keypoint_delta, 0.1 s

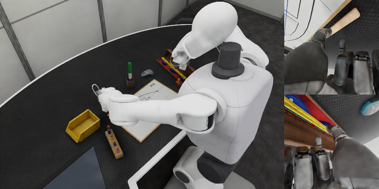R 257 1022 1235, -13 99 9, -76 -4 -65, 30, tips -52 -77 196, -49 -115 196, -28 -79 95, -8 -80 88, 11 -87 81. L -196 1060 932, 9 99 10, -73 0 68, 33, tips -50 78 191, -49 121 192, -26 85 90, -5 87 85, 13 92 75. Camera 1111, 0 73 69, 100 0 0

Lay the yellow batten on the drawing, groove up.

R500500500496499498503500503t500500500i500501500 L500500500497500503503500497t500500500i500500500
